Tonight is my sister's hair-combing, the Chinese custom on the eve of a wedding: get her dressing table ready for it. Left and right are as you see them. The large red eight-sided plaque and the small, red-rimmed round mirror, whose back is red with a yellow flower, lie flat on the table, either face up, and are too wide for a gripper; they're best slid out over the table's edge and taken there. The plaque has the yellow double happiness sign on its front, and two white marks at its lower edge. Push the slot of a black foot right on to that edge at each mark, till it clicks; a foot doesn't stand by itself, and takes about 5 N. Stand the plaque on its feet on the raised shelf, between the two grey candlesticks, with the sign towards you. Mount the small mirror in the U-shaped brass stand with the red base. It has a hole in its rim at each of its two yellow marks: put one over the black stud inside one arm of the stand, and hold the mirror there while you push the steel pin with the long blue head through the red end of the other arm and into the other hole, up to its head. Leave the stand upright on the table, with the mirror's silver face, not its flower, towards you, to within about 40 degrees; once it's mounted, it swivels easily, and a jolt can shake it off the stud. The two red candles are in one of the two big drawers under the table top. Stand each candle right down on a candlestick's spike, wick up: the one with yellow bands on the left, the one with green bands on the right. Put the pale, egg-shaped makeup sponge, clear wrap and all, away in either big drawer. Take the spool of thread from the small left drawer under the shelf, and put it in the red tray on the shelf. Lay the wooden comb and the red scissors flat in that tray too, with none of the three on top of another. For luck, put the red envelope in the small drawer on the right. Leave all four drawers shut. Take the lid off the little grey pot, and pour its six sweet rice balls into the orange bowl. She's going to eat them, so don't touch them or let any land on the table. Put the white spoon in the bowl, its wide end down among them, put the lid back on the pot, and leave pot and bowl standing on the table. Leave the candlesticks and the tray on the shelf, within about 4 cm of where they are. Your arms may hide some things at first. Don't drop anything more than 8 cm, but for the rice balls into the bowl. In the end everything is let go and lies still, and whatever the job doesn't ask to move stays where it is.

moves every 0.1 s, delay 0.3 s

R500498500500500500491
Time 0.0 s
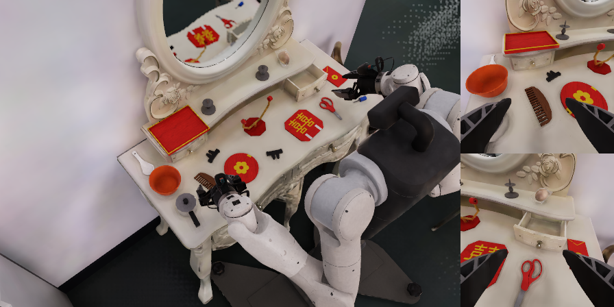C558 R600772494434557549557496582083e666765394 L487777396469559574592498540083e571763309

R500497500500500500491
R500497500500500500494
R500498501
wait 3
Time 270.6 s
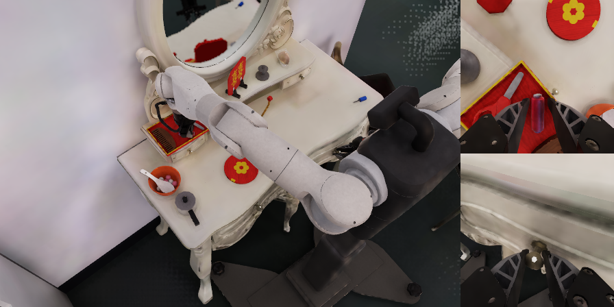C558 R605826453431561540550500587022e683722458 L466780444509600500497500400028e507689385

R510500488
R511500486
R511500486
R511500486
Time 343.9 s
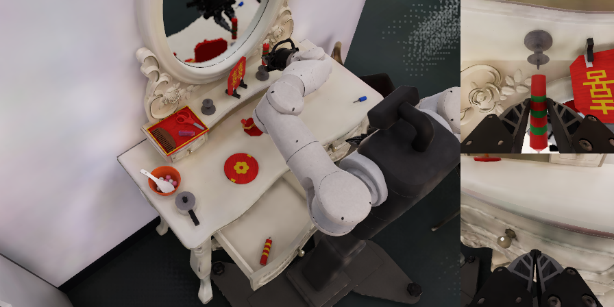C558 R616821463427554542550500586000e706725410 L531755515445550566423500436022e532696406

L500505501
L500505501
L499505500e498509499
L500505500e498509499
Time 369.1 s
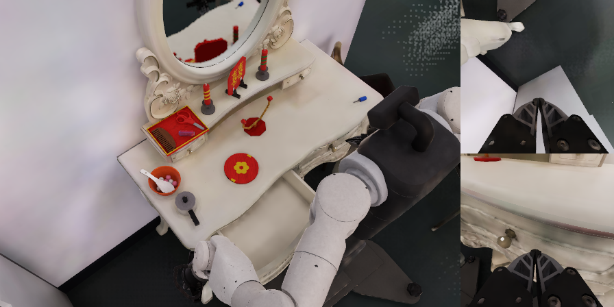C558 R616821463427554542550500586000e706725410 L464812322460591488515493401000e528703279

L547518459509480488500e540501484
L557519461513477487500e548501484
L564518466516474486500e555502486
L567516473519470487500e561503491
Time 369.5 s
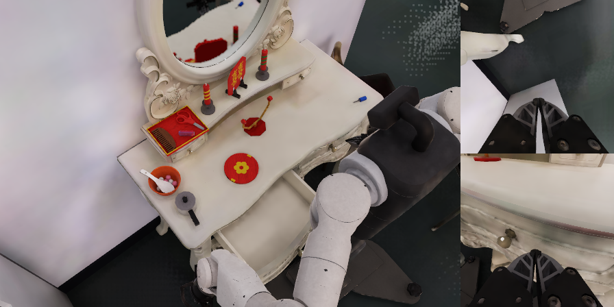C558 R616821463427554542550500586000e706725410 L476817311472596489531498405000e538703275

L567512484521468490500e564504496
L563508494523467492500e566504502
L556504502524467495500e564504509
L546500506523467498500e561504514
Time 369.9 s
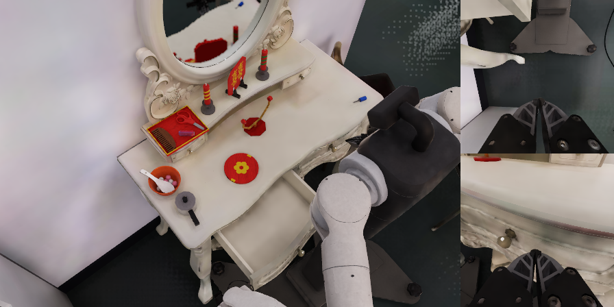C558 R616821463427554542550500586000e706725410 L503823299492599508566512426000e561704271

L538496508522467500500e556504518
L528493509520469502500e550503521
L521493506516473503500e542503521
L515493504513478503500e533503520
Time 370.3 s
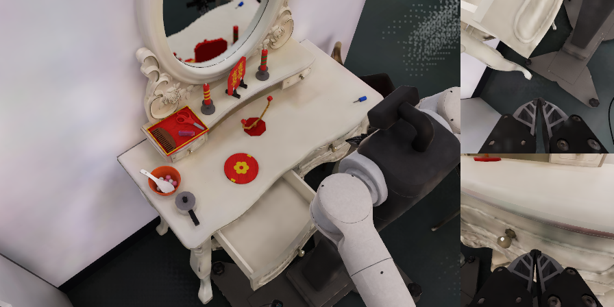C558 R616821463427554542550500586000e706725410 L524824301486592538593526472000e586706275

L510494502509483503500e524502516
L505497501505490502500e513501509
L502499501502496500500e504501503
hold
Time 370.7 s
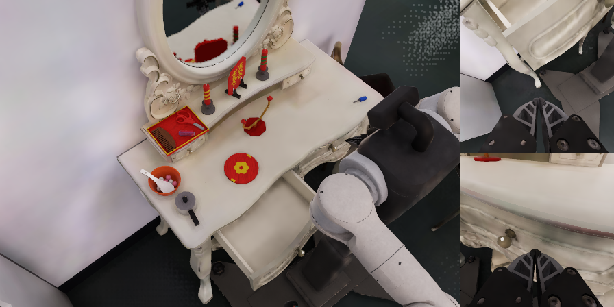C558 R616821463427554542550500586000e706725410 L532821304466581549594531513000e603707283

hold
hold
hold
L501502508503500500500e497502498
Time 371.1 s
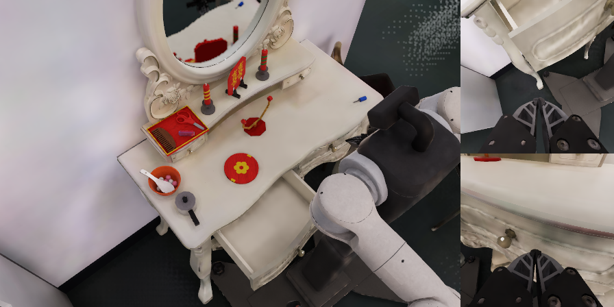C558 R616821463427554542550500586000e706725410 L533820304463579549593532520000e605707285

L505506528510501499500e490504493
L513510552517501497500e480508488
L522510565521500495500e473509485
L530508566523499492500e468510484
L536506556521498489500e465510485
L537504541517497489500e468508488
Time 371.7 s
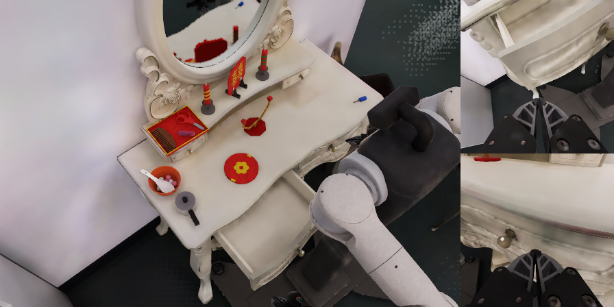C558 R616821463427554542550500586000e706725410 L535822315464572559593528523000e601708282

L532503526511497490500e474506491
L521502512506499493500e483503495
L509501504502500497500e493501498
L502501500
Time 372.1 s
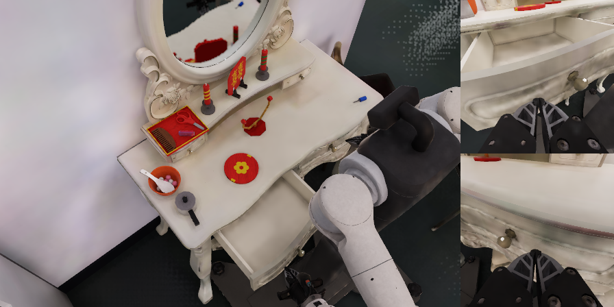C558 R616821463427554542550500586000e706725410 L547824339469555577594508533000e588712276

hold
hold
hold
hold
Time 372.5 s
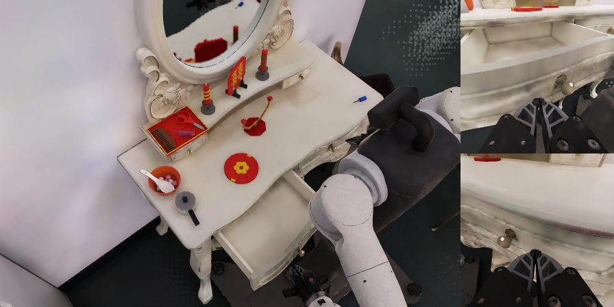C558 R616821463427554542550500586000e706725410 L552824342471553580594500534000e584713275

L497500504
L493500509
L490499512
L490499513
L490500512
L489499513
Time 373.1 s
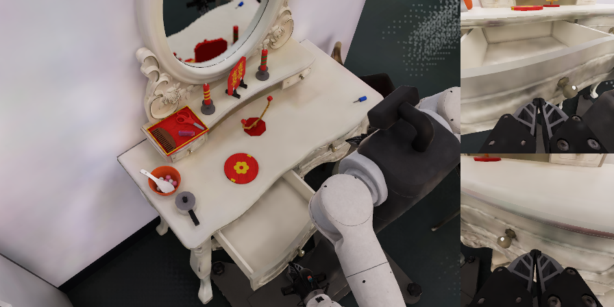C558 R616821463427554542550500586000e706725410 L551824344471554579594500534000e583714275

L488498514
L490498511
L490498511
L489498512
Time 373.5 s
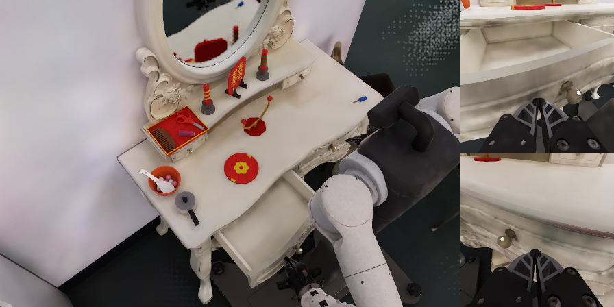C558 R616821463427554542550500586000e706725410 L547825348472554579594500534000e582715275

L487498514
L487498514
L487498514
L487498514
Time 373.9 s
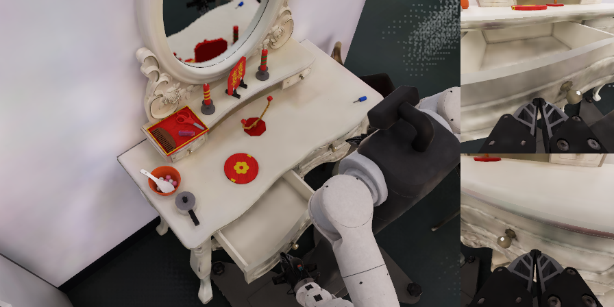C558 R616821463427554542550500586000e706725410 L544825352472554579594500534000e581717275

L487498514
L490498511
L490498510
L489498511
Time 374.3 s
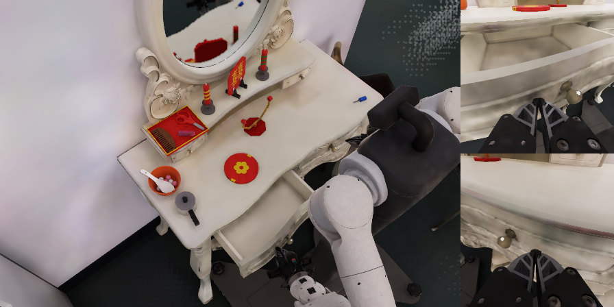C558 R616821463427554542550500586000e706725410 L540825357472554579594500534000e579720275

L487497514
L487497514
L487497514
L487498514
